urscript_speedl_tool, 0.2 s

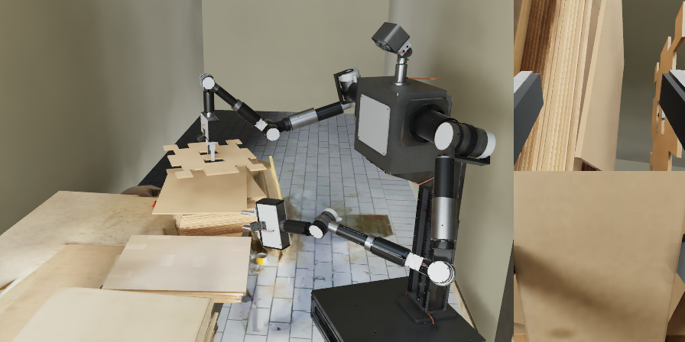R -185 671 2027, 1 100 0, -29 0 96, 59. L -38 753 1594, -74 19 65, -14 -98 12, 43. Base. Camera 913, 0 34 94, 100 0 0

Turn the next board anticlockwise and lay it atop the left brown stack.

speedl(in_tool([0.000, 0.000, 0.000, 0.00, 0.00, 0.00]), a=5) # right
rq_move(130) # right
speedl(in_tool([-0.040, 0.011, 0.172, 0.58, -0.71, 0.18]), a=5) # left
rq_move(122) # left
set_base([0.000, 0.000, 0.00])
